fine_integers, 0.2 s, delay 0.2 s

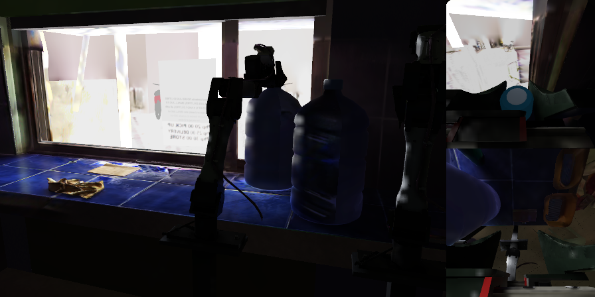R 275 -294 327, 49 -1 -87, 0 -100 1, 87. L 624 162 446, 88 -37 30, -38 -92 -1, 54. Camera -852 -73 475, 93 30 -22, 31 -95 0
27484,-29417,32667,30257,93,7933,8684,62362,16180,44599,16605,-3430,22713,5434

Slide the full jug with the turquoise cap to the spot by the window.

27493,-29400,32691,30253,106,7953,8700,62802,15557,45044,16813,-2039,24070,1359
